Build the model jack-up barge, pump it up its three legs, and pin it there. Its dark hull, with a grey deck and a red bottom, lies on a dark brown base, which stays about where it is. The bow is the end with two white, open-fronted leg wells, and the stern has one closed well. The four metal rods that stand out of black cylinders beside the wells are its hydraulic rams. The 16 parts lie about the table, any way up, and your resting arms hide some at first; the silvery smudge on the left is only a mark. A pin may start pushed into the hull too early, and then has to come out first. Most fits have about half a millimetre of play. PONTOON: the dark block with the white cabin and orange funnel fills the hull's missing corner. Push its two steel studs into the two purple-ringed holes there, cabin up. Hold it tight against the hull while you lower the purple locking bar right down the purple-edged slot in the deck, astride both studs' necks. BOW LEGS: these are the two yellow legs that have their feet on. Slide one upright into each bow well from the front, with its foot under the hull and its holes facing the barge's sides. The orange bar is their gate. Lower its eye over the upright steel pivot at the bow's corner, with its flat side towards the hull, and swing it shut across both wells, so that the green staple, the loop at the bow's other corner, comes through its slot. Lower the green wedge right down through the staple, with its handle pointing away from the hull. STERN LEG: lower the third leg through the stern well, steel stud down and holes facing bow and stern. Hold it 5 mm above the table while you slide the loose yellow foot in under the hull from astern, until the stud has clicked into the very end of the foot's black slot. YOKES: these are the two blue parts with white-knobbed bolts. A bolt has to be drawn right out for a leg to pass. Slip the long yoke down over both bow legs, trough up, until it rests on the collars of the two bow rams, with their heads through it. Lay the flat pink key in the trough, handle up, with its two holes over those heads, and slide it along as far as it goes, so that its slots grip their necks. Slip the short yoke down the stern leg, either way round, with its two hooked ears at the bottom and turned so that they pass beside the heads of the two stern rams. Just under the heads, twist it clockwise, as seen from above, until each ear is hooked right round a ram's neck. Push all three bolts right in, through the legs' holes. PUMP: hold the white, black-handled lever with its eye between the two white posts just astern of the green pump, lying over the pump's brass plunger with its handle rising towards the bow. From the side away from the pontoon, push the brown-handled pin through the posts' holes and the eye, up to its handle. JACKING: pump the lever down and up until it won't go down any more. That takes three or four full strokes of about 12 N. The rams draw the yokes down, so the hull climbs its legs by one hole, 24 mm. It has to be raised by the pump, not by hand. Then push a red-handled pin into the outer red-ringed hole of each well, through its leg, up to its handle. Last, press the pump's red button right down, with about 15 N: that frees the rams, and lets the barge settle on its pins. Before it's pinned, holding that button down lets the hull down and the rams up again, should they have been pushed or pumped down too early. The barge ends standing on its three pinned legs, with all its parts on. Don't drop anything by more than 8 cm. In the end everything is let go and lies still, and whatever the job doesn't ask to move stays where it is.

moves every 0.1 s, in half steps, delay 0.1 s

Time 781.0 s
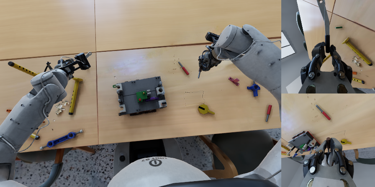C578 R575675323490599504596511474012e618599252 L414670323490573567531567432014e386613211

R436478499499482506490e474476517 L579502497510516517490
R437486503502482504490 L579504495510516515490
R430494500501484506490 L577502497512516515490
R424498498499484506490 L579504497510514515490
